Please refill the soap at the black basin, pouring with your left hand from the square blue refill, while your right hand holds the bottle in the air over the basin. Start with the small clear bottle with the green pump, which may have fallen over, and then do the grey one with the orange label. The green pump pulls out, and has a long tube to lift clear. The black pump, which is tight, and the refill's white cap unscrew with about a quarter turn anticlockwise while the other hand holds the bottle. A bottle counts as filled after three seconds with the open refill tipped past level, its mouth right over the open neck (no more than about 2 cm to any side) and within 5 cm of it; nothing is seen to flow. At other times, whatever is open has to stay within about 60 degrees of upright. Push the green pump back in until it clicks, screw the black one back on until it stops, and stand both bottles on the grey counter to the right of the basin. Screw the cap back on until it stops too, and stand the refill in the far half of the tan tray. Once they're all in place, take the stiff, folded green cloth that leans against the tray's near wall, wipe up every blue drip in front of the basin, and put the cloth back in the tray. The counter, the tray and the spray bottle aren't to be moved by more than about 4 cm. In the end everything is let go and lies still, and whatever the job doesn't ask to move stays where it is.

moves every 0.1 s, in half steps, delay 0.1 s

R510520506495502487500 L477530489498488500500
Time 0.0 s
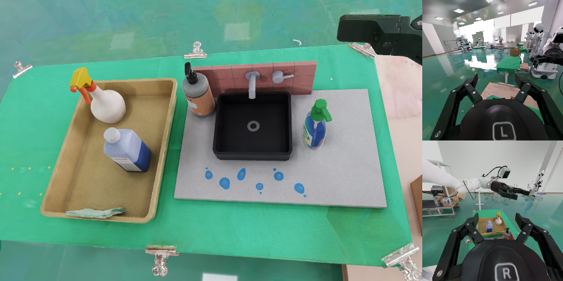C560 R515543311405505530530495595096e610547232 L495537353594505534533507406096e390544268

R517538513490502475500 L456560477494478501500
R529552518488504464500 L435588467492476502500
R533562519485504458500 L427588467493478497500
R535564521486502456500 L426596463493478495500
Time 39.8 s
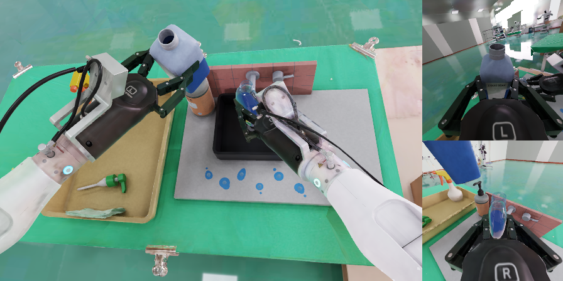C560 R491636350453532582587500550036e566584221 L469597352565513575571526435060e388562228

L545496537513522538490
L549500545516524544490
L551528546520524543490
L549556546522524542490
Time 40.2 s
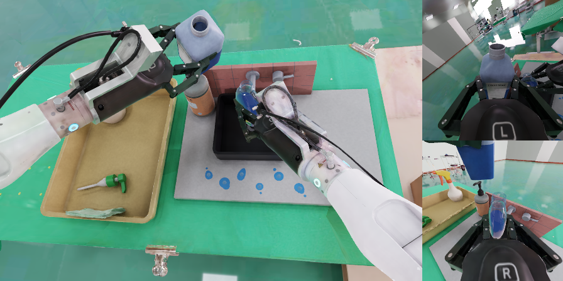C560 R491636350453532582587500550036e566584221 L478600360570527566549549428060e384554246

L541578528514520528490
L530574516509514512490
L520564508503508503490
L522542505504506499490
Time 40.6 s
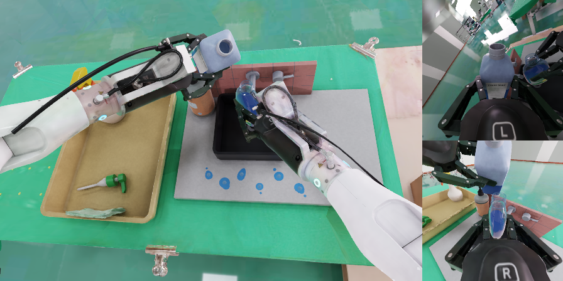C560 R491636350453532582587500550036e566584221 L482617365572535560529563428060e393558257

L516510507
L511494504
L509484504
L507486505
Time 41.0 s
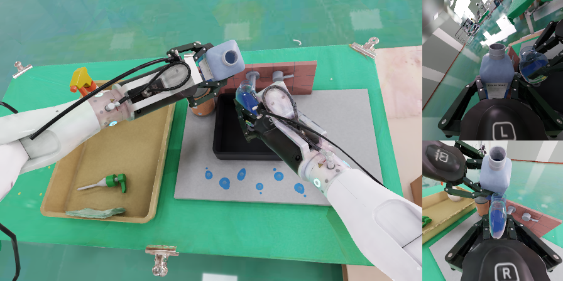C560 R491636350453532582587500550036e566584221 L484622365573535559528564428060e398561259

L509486504
L507486505
L507488503
L504492501
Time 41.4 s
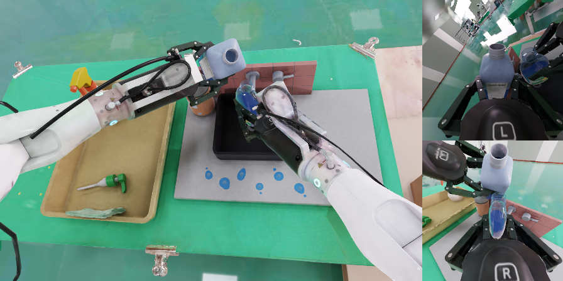C560 R491636350453532582587500550036e566584221 L484621366573534559528564428061e398561259

L502496502
hold
hold
hold
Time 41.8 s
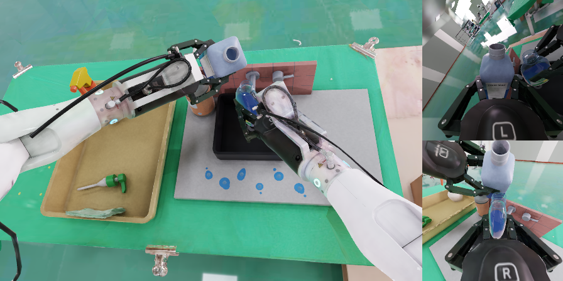C560 R491636350453532582587500550036e566584221 L485620366573533559528564429061e398561259

hold
L502502498505504505490
L505504493512506510490
L510504488520510516490
L511506483523512520490
L510502488525512521490
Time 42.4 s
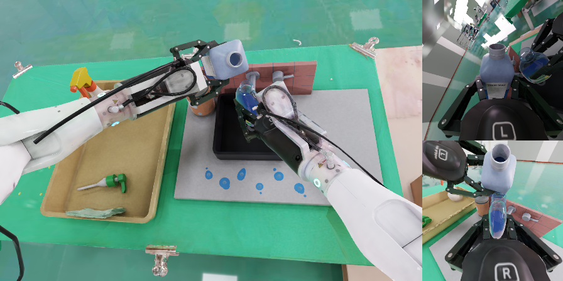C560 R491636350453532582587500550036e566584221 L486620365574533559519574435061e398562258

L507498494528512523490
L504494499528514523490
L502490502528514523490
L505484505528514523490
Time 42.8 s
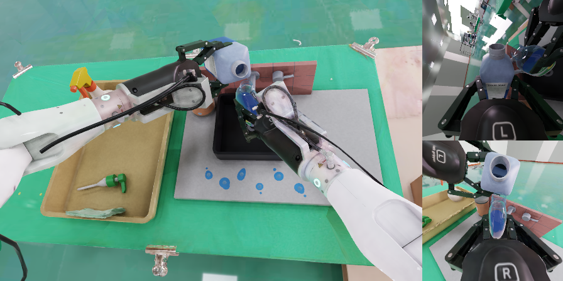C560 R491636350453532582587500550036e566584221 L488619364574533559501587450061e398563257

L503482505528514525490
L502482508530512524490
L503482503530512524490
L504482501528512523490
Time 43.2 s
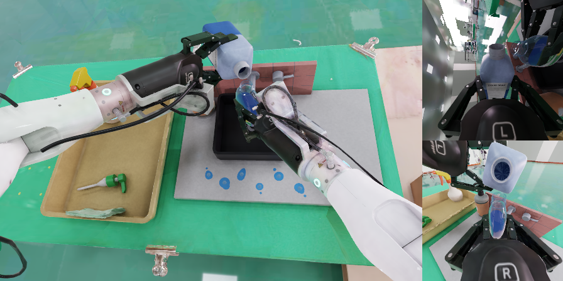C560 R491636350453532582587500550036e566584221 L489615365574533559482594470061e397562257

L504484499528514525490
L504482501528514525490
L507480503530512524490
L504482501528512523490
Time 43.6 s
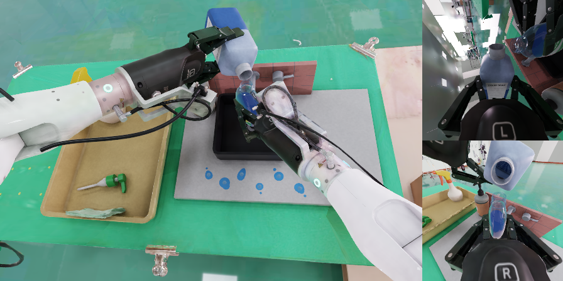C560 R491636350453532582587500550036e566584221 L491610365574533558464593492061e396560257

L504484499526512523490
L502488502523510520490
L502488502518508515490
L498496502510504508490
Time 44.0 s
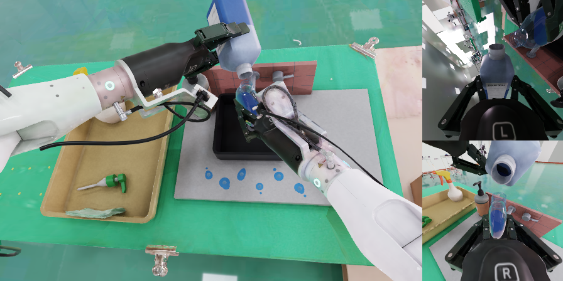C560 R491636350453532582587500550036e566584221 L493607365574533558452587511061e395559258

L497498503
L496502501
L499504496
L500504498
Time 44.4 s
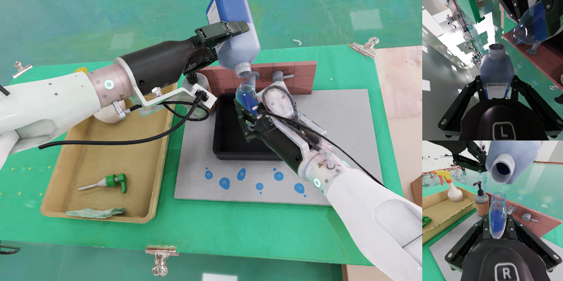C560 R491636350453532582587500550036e566584221 L493606366574533558450586515061e395559258

L498504498
hold
hold
hold
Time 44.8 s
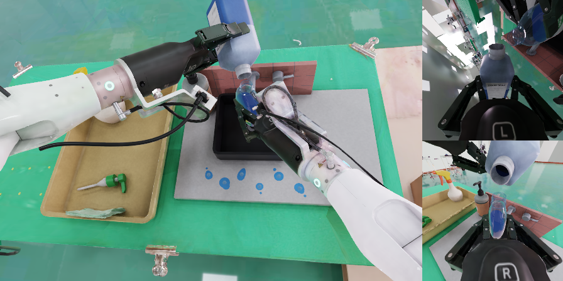C560 R491636350453532582587500550036e566584221 L493606365574533558450585514061e395559257

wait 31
L496512501483492487490
L490522500468486476490
L487538497453480463490
L488544492443474453490
L490542490442474451490
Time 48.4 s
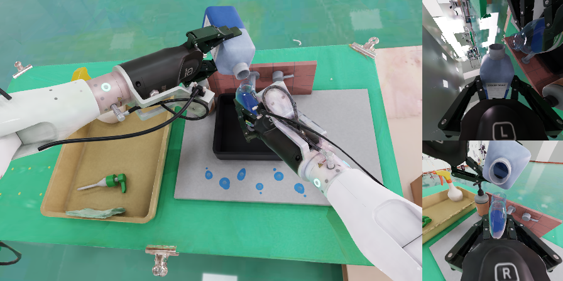C560 R491636350453532582587500550036e566584221 L489612366573534559468594485061e396560257

L494536489445474453490
L498528490448476458490
L499524488453480463490
L497512495463484469490
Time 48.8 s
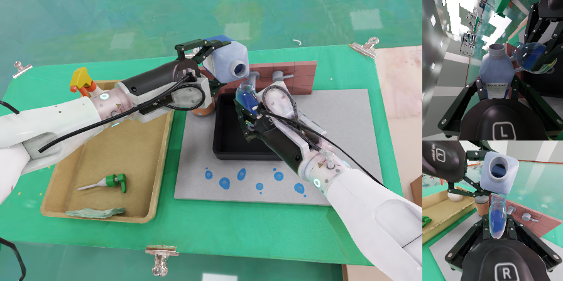C560 R491636350453532582587500550036e566584221 L486620364573534559504584446061e398562256

L496504501470488474490
L501498504476484477490
L505498503481478480490
L511506495487466480490
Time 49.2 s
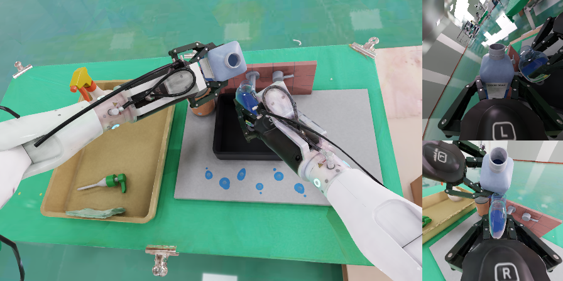C560 R491636350453532582587500550036e566584221 L485621365571533561526569432061e398564255

L510510498490456482490
L518512490492454481490
L521508491496456482490
L521510491498460484490
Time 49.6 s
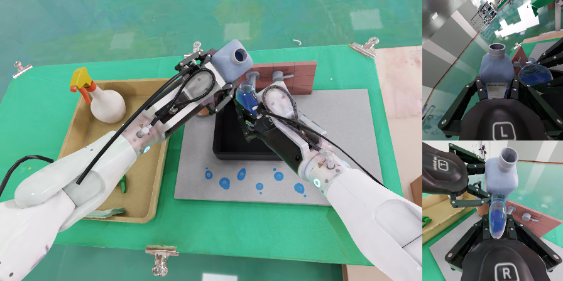C560 R491636350453532582587500550036e566584221 L486623364554530579554560441061e406573239

L522510489500464484490
R496496501 L525510482498462482490
R492494500 L526508478490464482490
R490488500 L533504481497478488490
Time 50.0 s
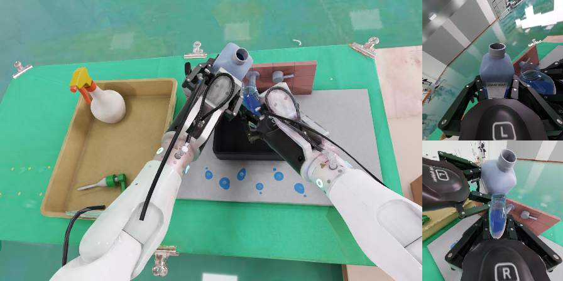C560 R493638350454534582587499549036e566584220 L485626364531528591574553459061e430584222

R484484502 L513502464500474482490
R482478502505498503490 L488504447499462467490
R482478504505498503490 L451508429496478454490
R487478507 L425516418497502449490
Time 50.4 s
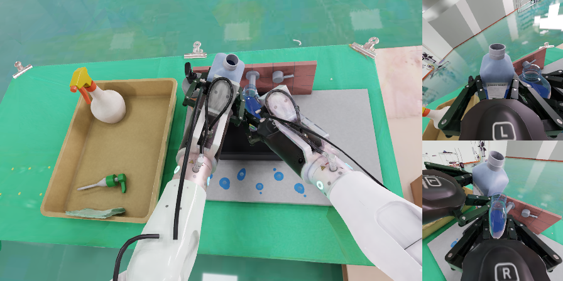C560 R492639349454534582587499550036e566584220 L480628358516527595590536475061e430584221

R491484506 L397526422490516457490e303430509
L381522426485520458490e288402534
R505510497 L391544434481516467490e336412536
R504506499 L410564446479512478490e391432534
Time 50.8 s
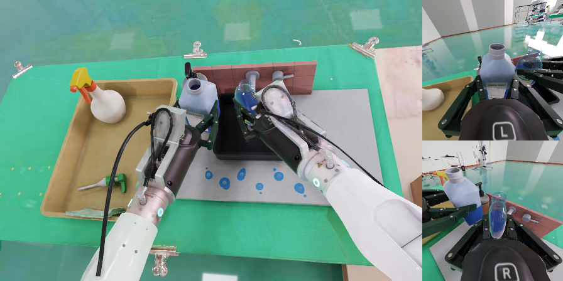C560 R490636350453531582587499550036e565584221 L466633347527527592595508470061e407576220

R504504499 L448576468486508491490e460474533
R504504499 L482572492
L510552500
L512540499
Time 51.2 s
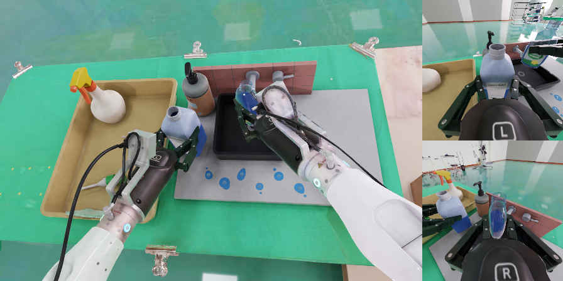C560 R491636350453532582587499550036e566584221 L456648341533533589594498466061e398571226

L509524502
L509514502
L509506502502500500533
L508504498500500500533
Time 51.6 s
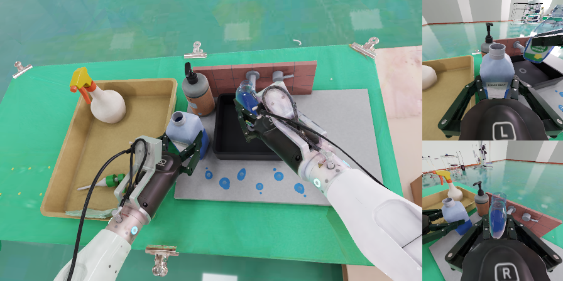C560 R491636350453532582587499550036e566584221 L456652342533532589594499466062e403574229

L507504496500502500529
L503506495498500500511
L503506495
L503508495
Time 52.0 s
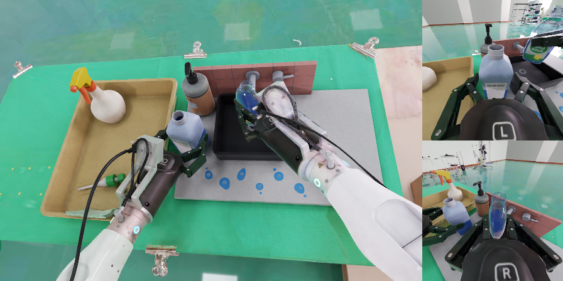C560 R491636350453532582587499550036e566584221 L457652342533531589594499466092e404575229

L501508496
L503502497
hold
hold
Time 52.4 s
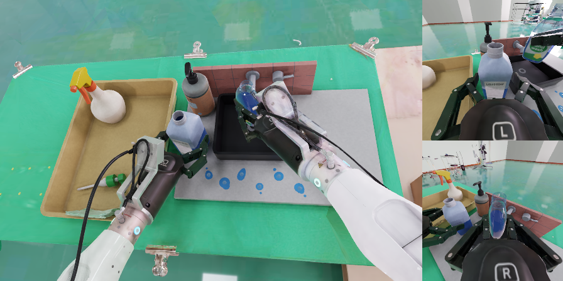C560 R491636350453532582587499550036e566584221 L457652342533532589594499466092e404575229

hold
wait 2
L489488478
L480476455
L471472443500502500500
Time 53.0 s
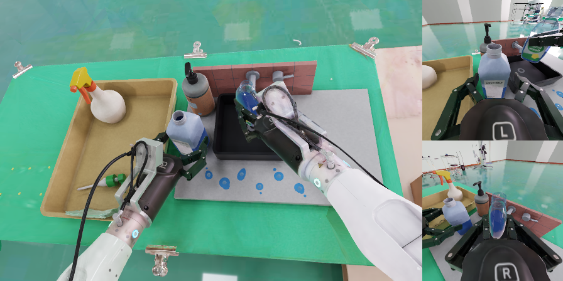C560 R491636350453532582587499550036e566584221 L456651338533532589594499466092e402573226

L469468443500502502500
L470470447
L465480471497508515500
L457486493494516528500
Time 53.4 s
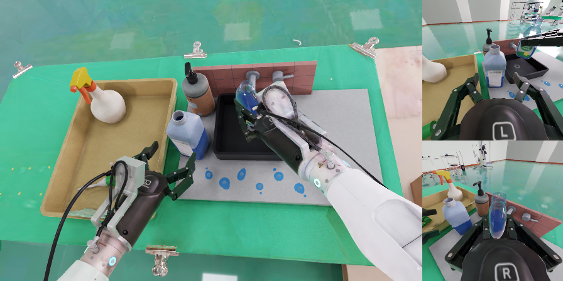C560 R491636350453532582587499550036e566584221 L451646327534533588593502463092e393566220

L454494516492520530500
L460504523493520532500
L463504535497522533500
L465504534496522529500
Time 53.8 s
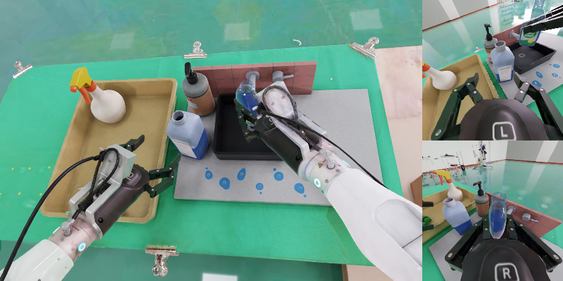C560 R491636350453532582587499550036e566584221 L442645330537545581584520450092e382555224

L465504534497524531500
L466504532495526532500
L464504533495526532500
L463504535495524534500
